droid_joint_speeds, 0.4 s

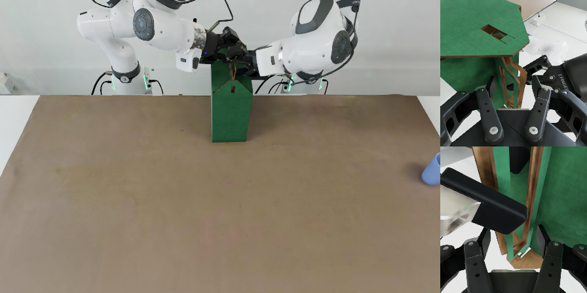R joints 7 -16 25 -128 62 97 1, 250 31 289, -51 64 -58, 0 -67 -74, 61. L joints -10 -9 -17 -121 -55 90 2, 325 31 291, -51 -65 -57, 1 -66 75, 60. Camera 1045 -31 878, -58 3 -81, 2 100 2

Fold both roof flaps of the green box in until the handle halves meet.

[0.00, 0.00, 0.00, 0.00, 0.00, 0.00, 0.00, 0.31, 0.02, 0.00, -0.02, 0.00, 0.00, 0.00, 0.00, 0.31]
